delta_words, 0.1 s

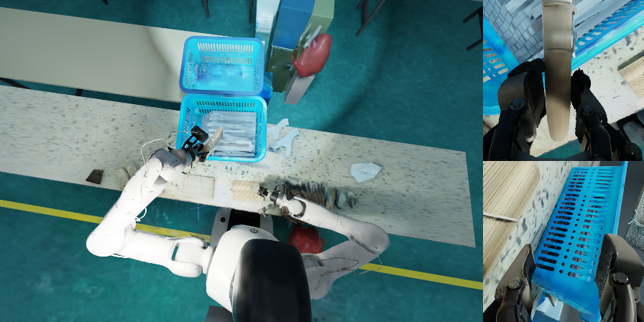R 72 910 3, -88 28 39, -30 -96 1, 61. L -182 721 175, 30 87 40, 81 -1 -59, 22. Camera 1013, 0 98 18, 100 0 0

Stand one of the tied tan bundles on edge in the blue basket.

R right 13 down 5 away 2 tipnear 1 ccw 4 tipright 2 close 1 L left 21 up 1 away 28 ccw 6 close 22
